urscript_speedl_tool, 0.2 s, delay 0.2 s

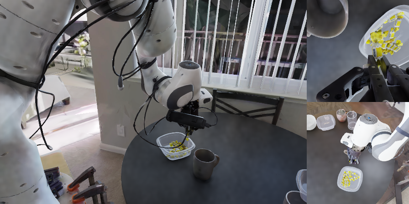R 167 492 771, 13 95 29, -89 -1 45, 13. Camera 660, 1 42 91, 100 -2 0

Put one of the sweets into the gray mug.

speedl(in_tool([0.033, -0.097, -0.008, 0.01, -0.01, 0.01]), a=5)
rq_move(255)
